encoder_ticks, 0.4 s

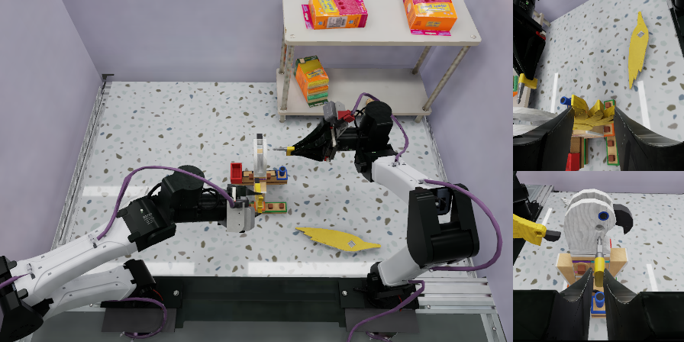R joints 10 89 49 36 -83 -5, 308 -85 229, -3 100 -1, 100 3 1, 10. L joints -55 53 42 -9 24 41, 151 11 243, 17 -94 -30, -86 1 -51, 43. Camera -170 15 961, 49 0 -87, 0 -100 1
2164,3064,2609,2456,1108,1994,10,1426,2648,2529,1944,2320,2509,43

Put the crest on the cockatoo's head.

2164,3064,2609,2456,1108,1994,0,1460,2651,2533,1997,2369,2524,0
